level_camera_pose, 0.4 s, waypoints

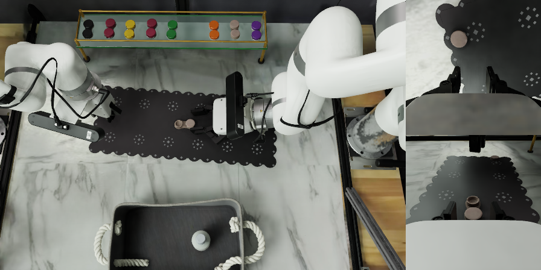R -26 951 380, -94 34 2, 2 0 100, 46. L -280 935 397, 0 100 -1, 94 0 -34, 39. Camera 978, -1 94 34, 100 1 0
R494738345406534502502500600046 L430734349500600499594500466039

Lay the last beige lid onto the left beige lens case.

R491739345406534502502500600046 L428734349500600499593500464040
